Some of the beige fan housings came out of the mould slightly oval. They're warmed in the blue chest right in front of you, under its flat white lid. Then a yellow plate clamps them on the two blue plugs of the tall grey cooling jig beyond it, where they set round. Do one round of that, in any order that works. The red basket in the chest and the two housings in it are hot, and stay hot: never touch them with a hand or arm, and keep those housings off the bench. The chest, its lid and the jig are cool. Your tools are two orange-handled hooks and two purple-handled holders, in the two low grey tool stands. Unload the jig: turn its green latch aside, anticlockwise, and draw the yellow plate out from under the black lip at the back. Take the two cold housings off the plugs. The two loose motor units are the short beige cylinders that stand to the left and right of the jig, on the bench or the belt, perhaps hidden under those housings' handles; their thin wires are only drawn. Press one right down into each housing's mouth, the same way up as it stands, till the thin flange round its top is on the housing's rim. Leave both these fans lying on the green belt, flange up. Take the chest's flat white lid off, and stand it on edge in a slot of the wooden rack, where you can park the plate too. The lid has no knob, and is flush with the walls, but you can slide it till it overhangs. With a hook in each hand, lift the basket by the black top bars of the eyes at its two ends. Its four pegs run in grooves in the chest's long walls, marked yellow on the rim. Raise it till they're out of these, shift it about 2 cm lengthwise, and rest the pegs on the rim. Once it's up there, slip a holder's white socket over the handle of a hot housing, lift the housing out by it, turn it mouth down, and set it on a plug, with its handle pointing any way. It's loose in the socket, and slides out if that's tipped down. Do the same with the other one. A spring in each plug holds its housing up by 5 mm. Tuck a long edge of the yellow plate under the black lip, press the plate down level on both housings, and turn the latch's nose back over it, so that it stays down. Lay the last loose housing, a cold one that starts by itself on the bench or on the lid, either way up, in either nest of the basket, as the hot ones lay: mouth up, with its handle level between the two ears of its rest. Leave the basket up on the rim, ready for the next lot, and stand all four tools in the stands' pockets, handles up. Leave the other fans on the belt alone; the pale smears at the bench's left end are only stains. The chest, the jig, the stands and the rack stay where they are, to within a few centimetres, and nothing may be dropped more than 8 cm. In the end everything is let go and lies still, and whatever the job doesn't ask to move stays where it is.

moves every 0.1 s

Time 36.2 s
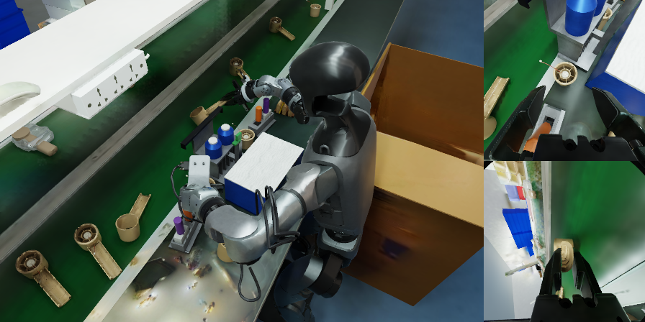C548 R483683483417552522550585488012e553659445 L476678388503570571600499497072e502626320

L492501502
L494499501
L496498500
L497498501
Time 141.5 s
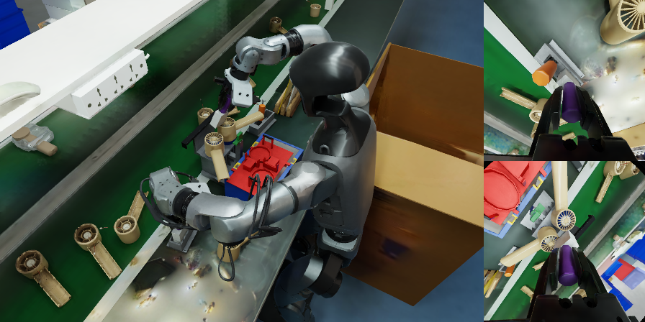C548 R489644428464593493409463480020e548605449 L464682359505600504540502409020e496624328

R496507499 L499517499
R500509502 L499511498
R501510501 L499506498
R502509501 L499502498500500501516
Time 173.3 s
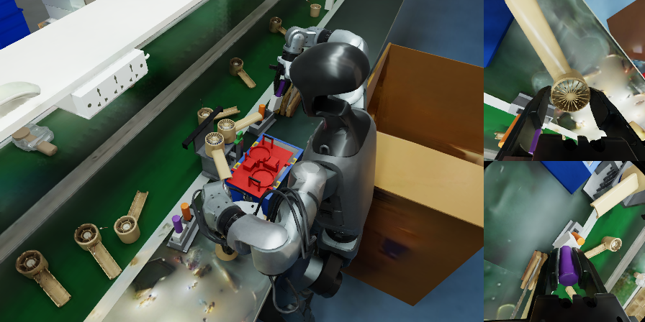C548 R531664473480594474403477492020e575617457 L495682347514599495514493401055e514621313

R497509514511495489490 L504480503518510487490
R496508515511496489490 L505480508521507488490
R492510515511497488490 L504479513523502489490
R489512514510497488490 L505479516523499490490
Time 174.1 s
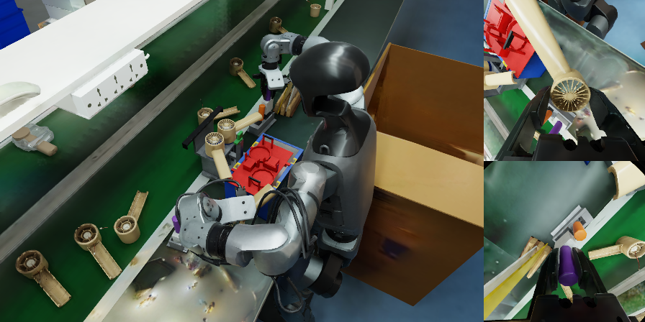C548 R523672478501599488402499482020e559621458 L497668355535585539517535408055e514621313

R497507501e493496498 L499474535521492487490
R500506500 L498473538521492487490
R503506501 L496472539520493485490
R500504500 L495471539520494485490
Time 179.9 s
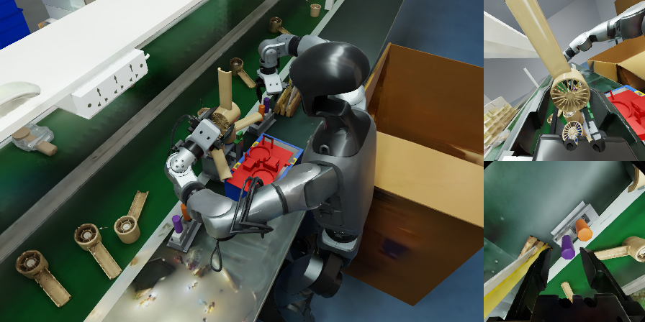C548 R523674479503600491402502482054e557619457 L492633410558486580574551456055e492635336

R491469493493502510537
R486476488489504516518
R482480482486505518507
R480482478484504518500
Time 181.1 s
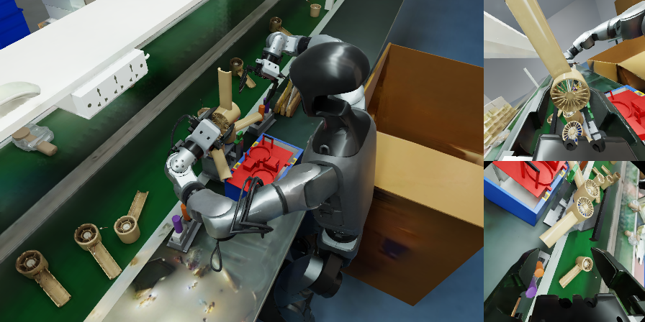C548 R509658458460571442410457510081e563620458 L492633410558486580574551456055e492635336

R482482472477500511500
R483481472477499511500
R484480472477499511500
R486480473477499511500
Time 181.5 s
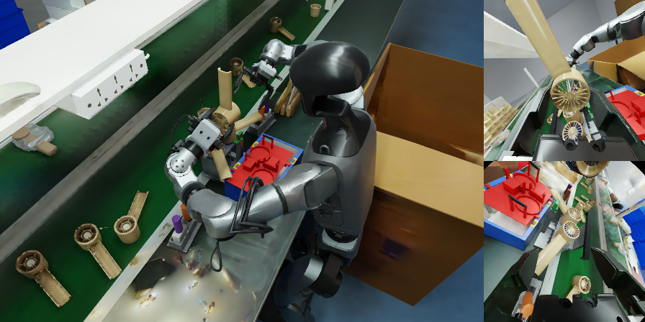C548 R504655448454549426415453522081e562623459 L492633410558486580574551456055e492635336

R487480473476498510500
R488479474476498510500
R489478476476497510500
R491478477477497509500
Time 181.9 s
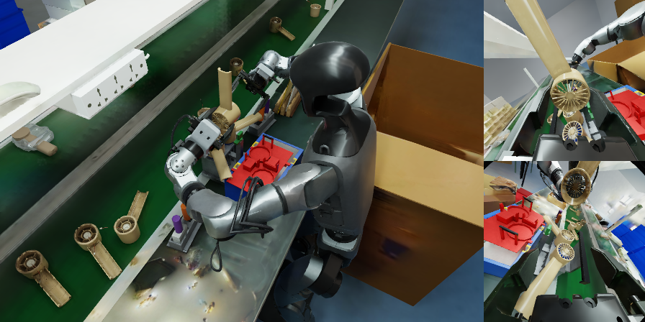C548 R501651439453524415418453533081e560627459 L492633410558486580574551456055e492635336

R492478477477497509500
R494477478477497509500
R495482485484498507500
R496481486484497506500
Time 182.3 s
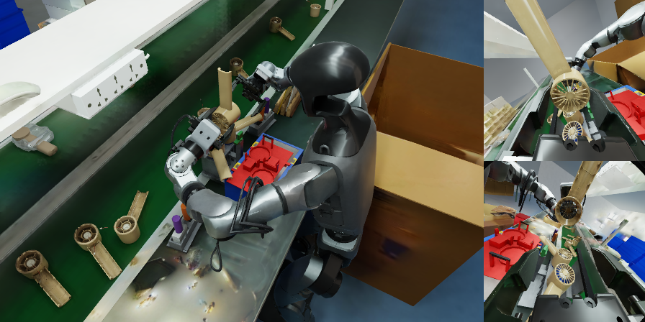C548 R499647432455501411419456540081e558631458 L492633410558486580574551456055e492635336

R497480483482496507500
R498478479478495507500
R499477480477495507500
R499482489484497505500e500516498
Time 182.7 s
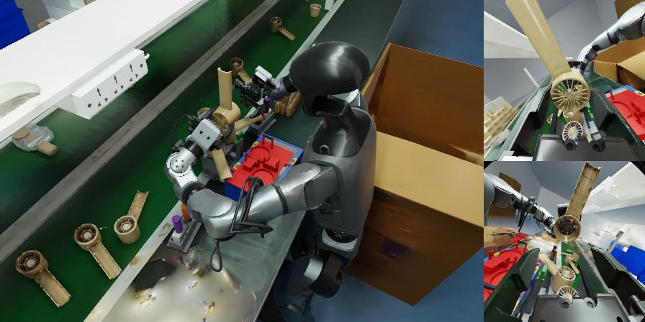C548 R498642425461477411419462545081e557635457 L492633410558486580574551456055e492635336

R499488496492499504500e502511499
R499491499498500503500
R499492498500499503500
R500494499
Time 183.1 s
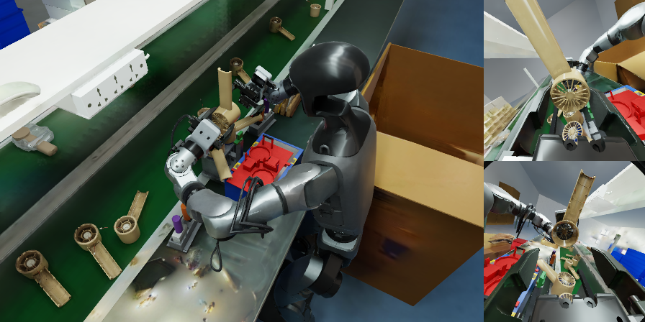C548 R498641425461473412420463547081e557638457 L492633410558486580574551456055e492635336

R500495499
R500496499
R500497499
hold
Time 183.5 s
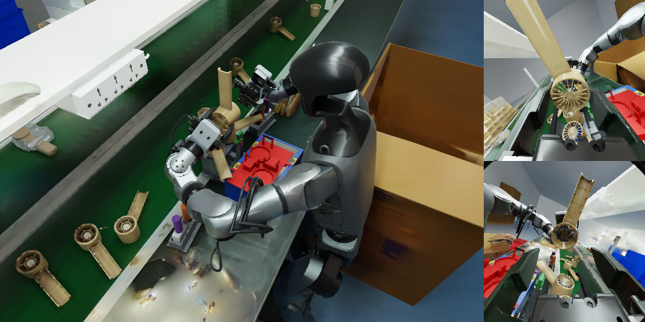C548 R498640425462473412420462546081e557638457 L492633410558486580574551456055e492635336

hold
hold
R496497491
R492494482
R491495476501499500500
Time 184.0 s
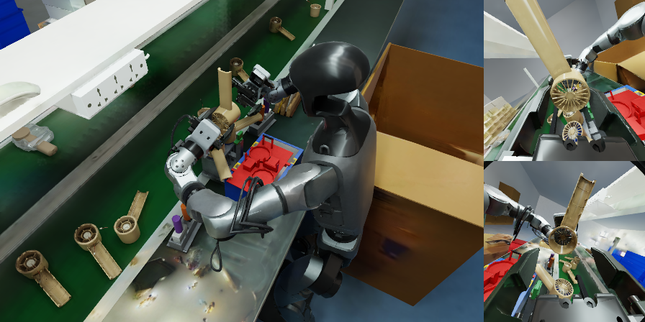C548 R496638421462472412420461547081e556636457 L492633410558486580574551456055e492635336

R492496475
R492497478
R493497480
R495500487
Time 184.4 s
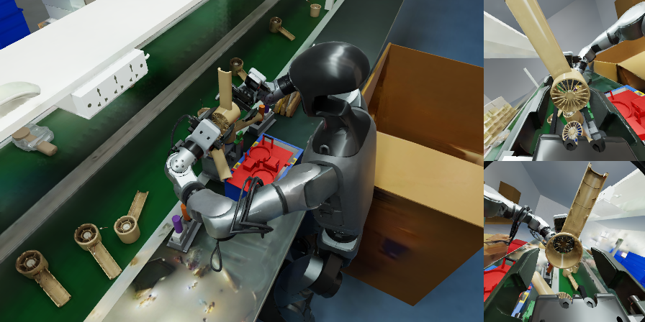C548 R493636414462473411420461546081e553635456 L492633410558486580574551456055e492635336

R498501494
R500502498500500500460
R500501499500500500460
R500501499500500500460
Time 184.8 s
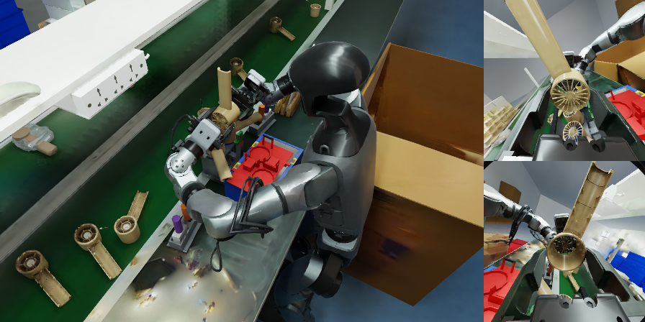C548 R493636413463473411420461546058e553635456 L492633410557486581574551456055e492635336

R500501500499500500460
R500501500499500500460
R500501500500500500460
L500500500501500500528
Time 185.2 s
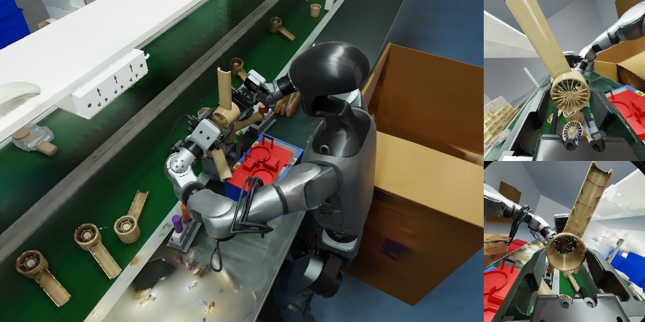C548 R493636413463473411420461546058e552635456 L492633410558486581574551456057e492635336

L500500500501500500528
L500500500500500500522
hold
hold
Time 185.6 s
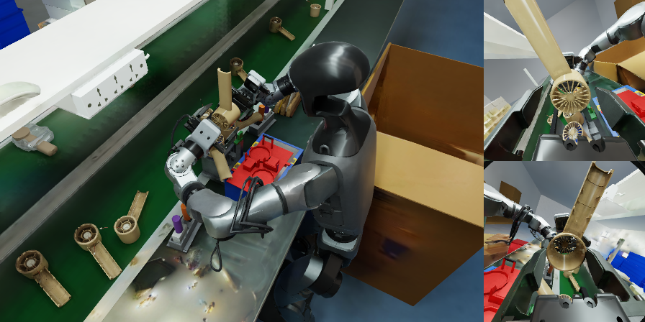C548 R493636412463473411420461545058e552635456 L492633410558486580574551456081e492636336

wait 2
L491502488
L482504476
L482502478
R502501499507499495490 L479498479502494499500
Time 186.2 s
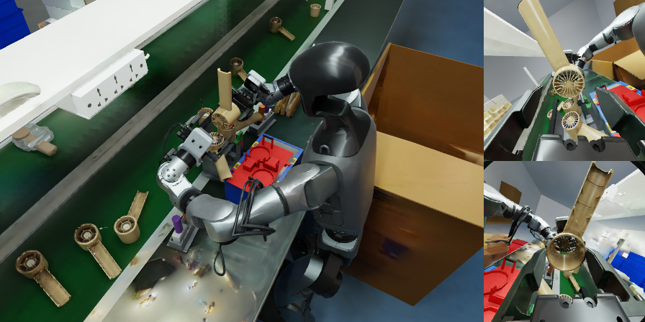C548 R493636413463474411420461545058e553634456 L488634404558486581574550455081e493636334

R503503498513498491490 L476497477502489499500
R505505496516497488490 L469492474501485499500
R505508496515498488490 L468488476501484500500
R504507497513498490490e508488502 L471487480501485500500e508501487
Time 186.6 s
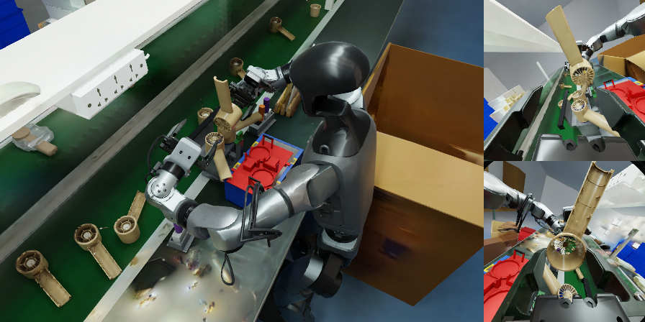C548 R495637412463496407414463536058e556627458 L477632395543485589581550469081e495634329

R504507497512499490490 L471488479501485499500e508502487
R504504497512499491490 L471485477500484501500
R505503497513499492490 L472482477501485502500
R507505497514499490490 L474485478500485500500
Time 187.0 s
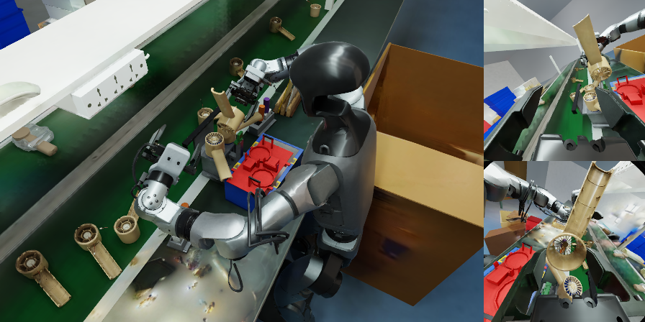C548 R496638412465514407410466529058e558622458 L468627387527486595585550484081e497634325

R509509498517499487490 L474487478500486500500
R510510498519500486490 L483492485500490500500
R511512498519501486490 L491496493501496500500
R513513499520501486490 L497498497e501506498
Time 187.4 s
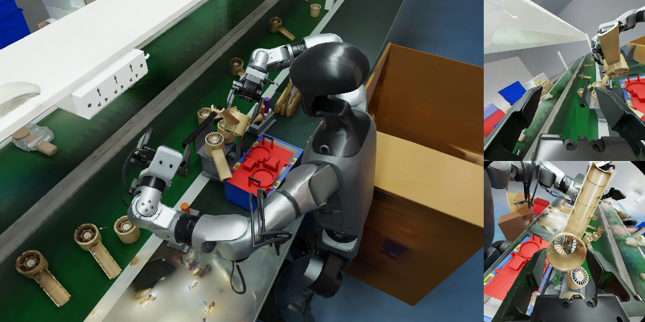C548 R500640411469540413406474521058e561614457 L462625383517485597586550492081e498632324

R514513500520501486490 L498499498e501507499
R514514501520502486490
R514515502520503486490 L500497500
R515516502520503487490
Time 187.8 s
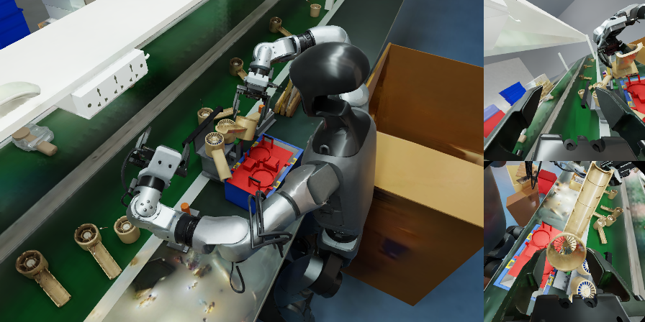C548 R506643411476563426403483517058e562608455 L462624383517485597586551493081e498634324

R515516503520503487490 L499503500
R515518504521503487490 L499503500
R514519505521504488490
R512521506520504489490
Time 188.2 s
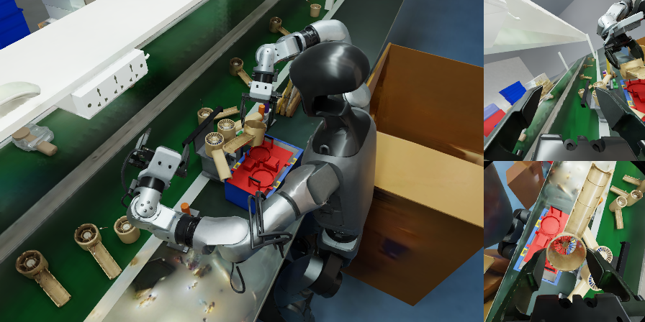C548 R511647411485582445401493515058e560603452 L462625383517485597586551493081e499634324

R510520506518504490490
R506516505515503493490
R504513504511503495490e489499496
R502511503508502496490e490501497
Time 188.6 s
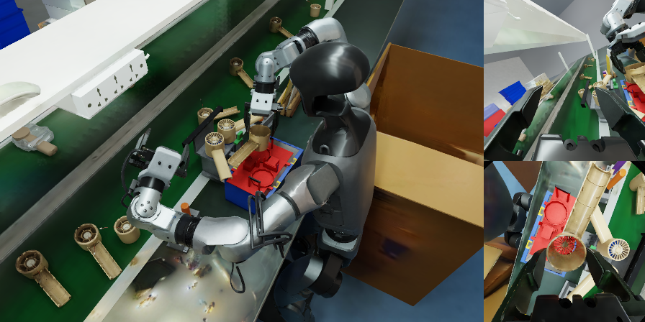C548 R514653412493591460401499516058e556601449 L462625383517485597586551493081e499634324

R500509502507502498490
R500508502507501499490
R501508502507501498490
R501508501507501498490
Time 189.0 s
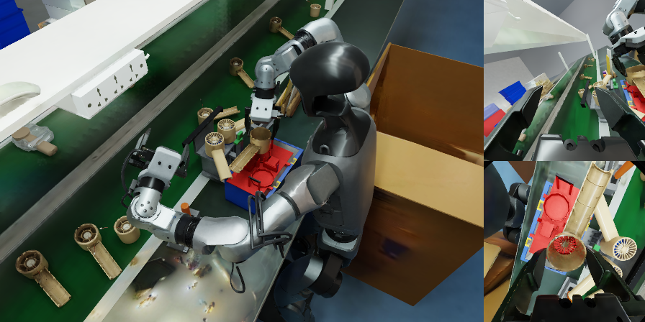C548 R515655412494595468401500516058e553601448 L462625383517485597586550493081e499634324

R500506502505502498490
R500503502 Le501505498
R499501502 Le501505498
L500498500
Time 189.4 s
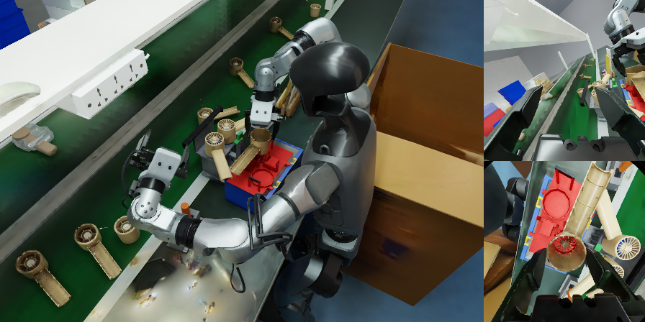C548 R515656412495596471401500517058e552600447 L462625383517486598586550492081e499635324

L500496500
hold
hold
hold
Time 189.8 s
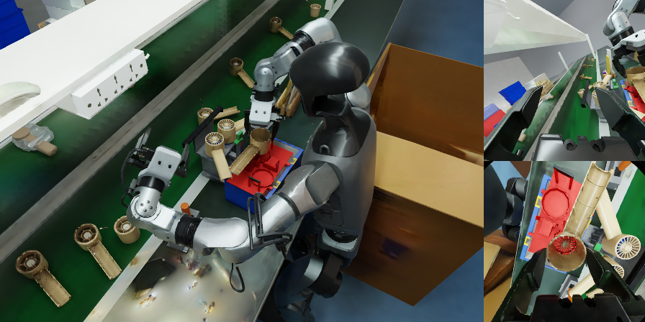C548 R515656413495596471402500518058e552600447 L462625383517485597586551493081e499635324

hold
hold
hold
R501506500
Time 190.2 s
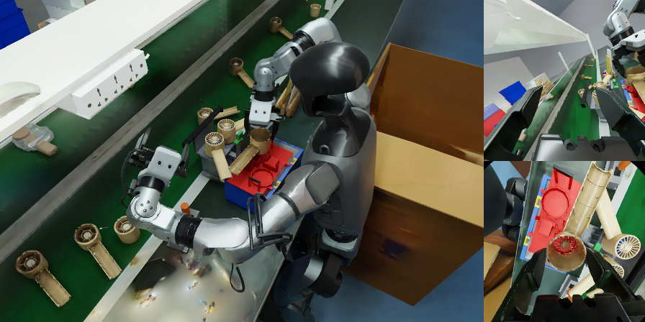C548 R515656413495596471402500518058e551600447 L462625383517485597586551493081e499635324

R501511501
R502514501
R501514500
R501513499
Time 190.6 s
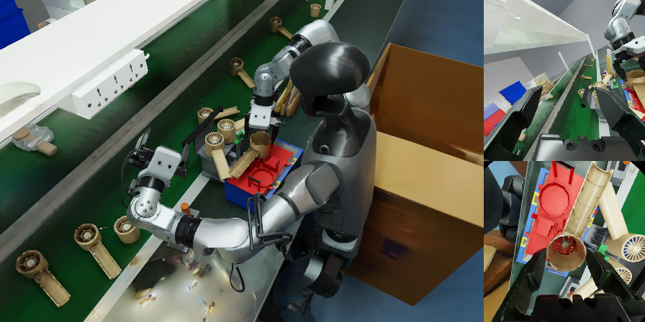C548 R515661413495596471402501518058e551602448 L462625383517485597586551493081e499635324

R501513499
R501508499
R501504499
hold
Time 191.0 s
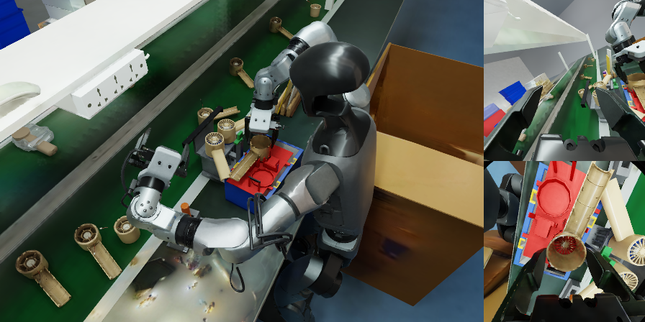C548 R515663413495596471402501518058e550603448 L462625383517485597586550493081e499635324

hold
R500501500501499501514
R500501500501499501510
R501501500500500500508
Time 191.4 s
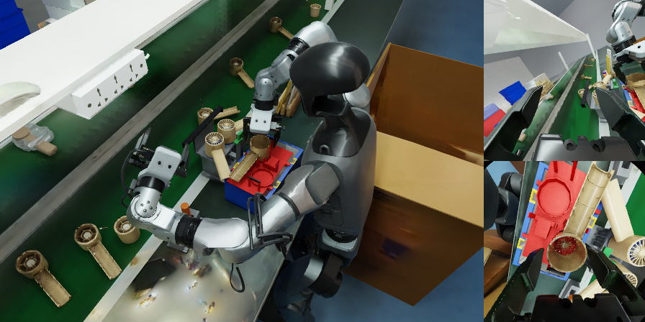C548 R515663413495596472402500518067e550603448 L462625383517485597586550493081e499635324

hold
hold
hold
R500485503
R501471506
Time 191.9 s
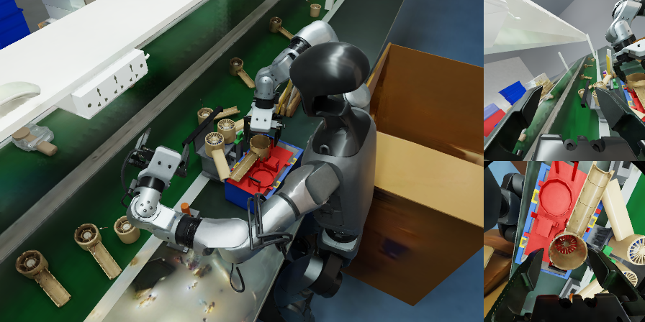C548 R516661413495596471402501518067e552602448 L462625383517485597586550493081e499635324

R502464514500501504463
R504466522501501507463
R507481530503501508477
R510494535506501508495
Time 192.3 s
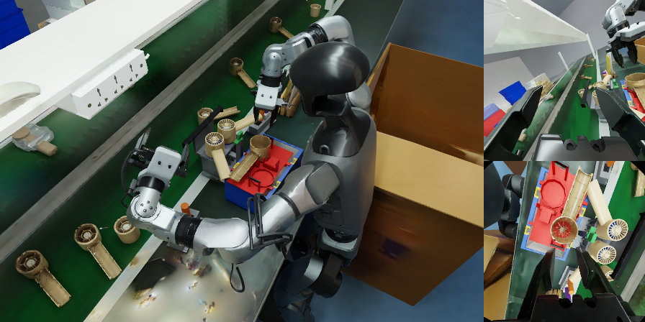C548 R517651420488595471402494521031e561600450 L462625383517485597586550493081e499635324

R512503538507502507500
R513507538509503506500
R513510538510504504500
R513511538511504504500
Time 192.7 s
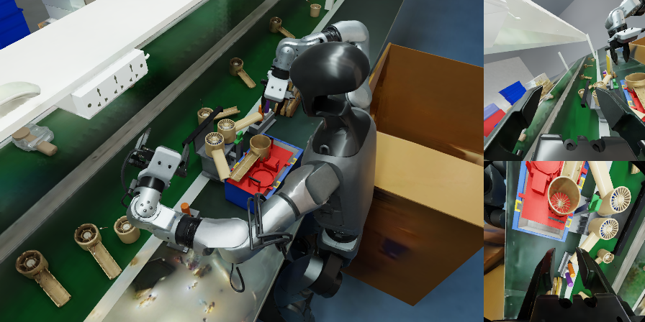C548 R522652435478596482405483526031e575605453 L462625383517485597586550493081e499635324

R514511538512505502500
R514511538514505501500
R514510536514505500500
R514509538515505499500
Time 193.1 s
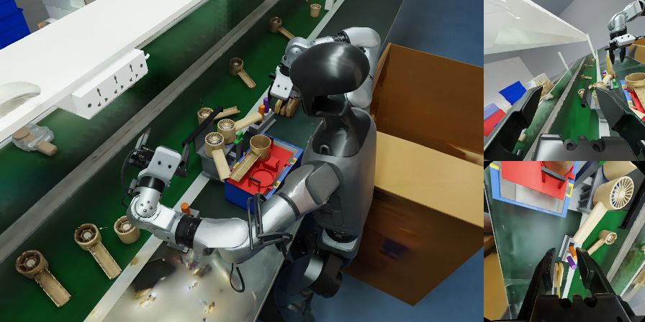C548 R528655448475597498408477530031e583610453 L462625383517485597586550493081e499635324

R515508539516506499500
R513506532514505498500
R513504533515505497500
R514502536517505496500
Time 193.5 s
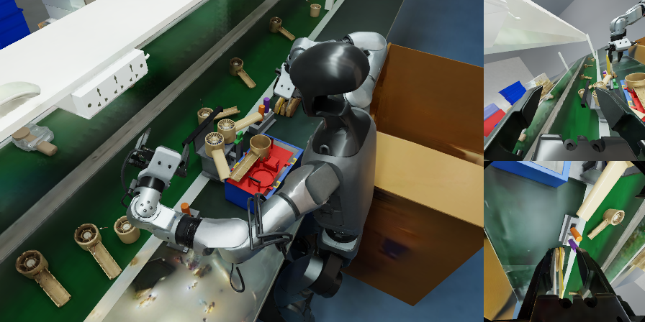C548 R533657460478596516409473533031e588612452 L462625383517485597586550493081e499635324

R511501529514505497500
R511499531514505497500
R512498532515506496500
R511498528513505496500
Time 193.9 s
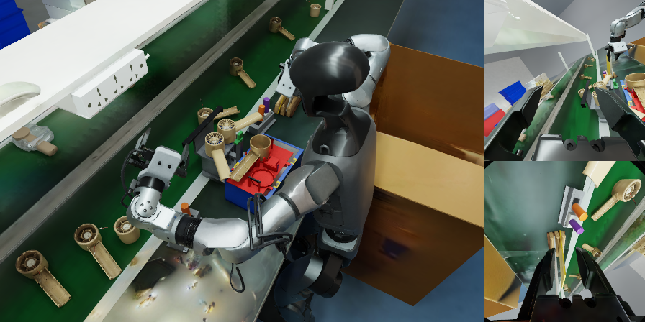C548 R537657470483593533410472534031e589613451 L462625383517485597586550493081e499635324

R509496524511505496500
R509495523510505495500
R508496522509505494500
R507496518508503495500
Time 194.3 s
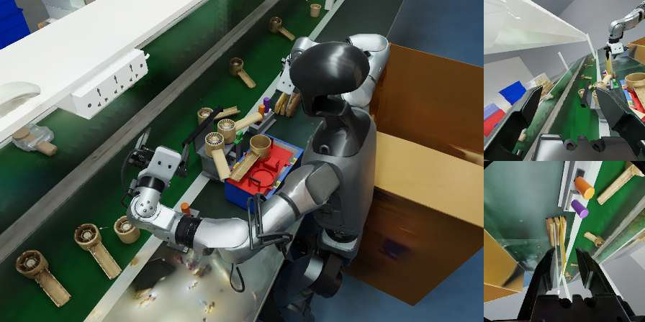C548 R540655477491590543411473536031e589613452 L462625383517485597586550493081e499635324

R504497512506502497500
R504497510505502496500
R504498509504503494500
R504497510504504494500
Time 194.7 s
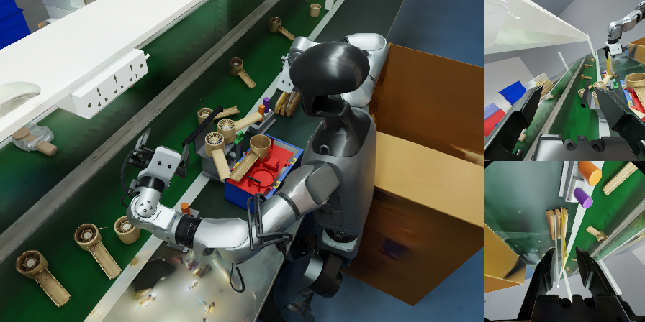C548 R541655480497588547410476537031e587613452 L462625383517485597586550493081e499635324

R504497510504504494500
R504497510504504494500
R503497508503503495500
R502498506502502497500
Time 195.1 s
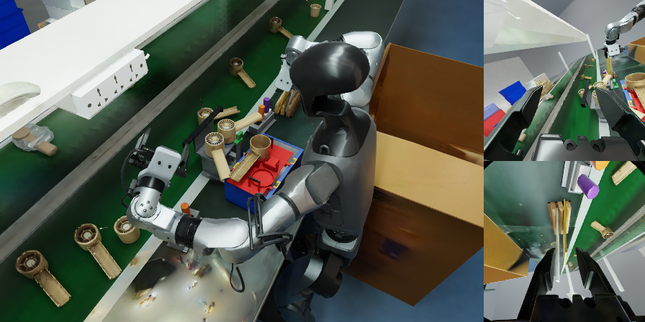C548 R543654483504587550411481541031e585612453 L462625383517485597586550493081e499635324

R501499503
hold
hold
hold
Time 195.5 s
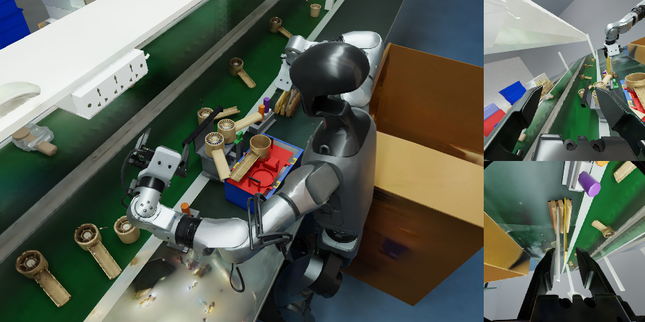C548 R543654483505586550411482541031e585612453 L462625383517485597586550493081e499635324

hold
hold
hold
R500508506 L502503509493502500460
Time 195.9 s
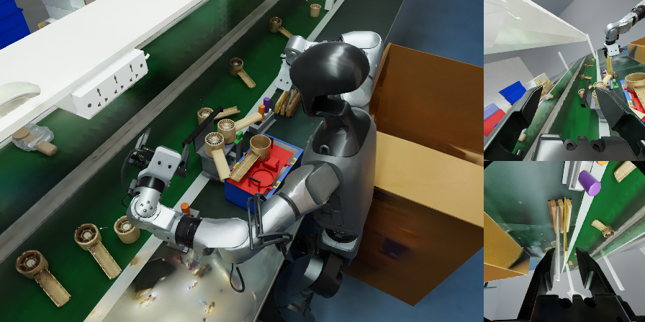C548 R543654484505586551411481541031e585612453 L462625383517486598586551492074e498635324

R500516512501500500500 L504507519485504500460
R501520514 L505511525479505499463
R501520513 L505515526477505498483
R501512507 L506516526477504498494
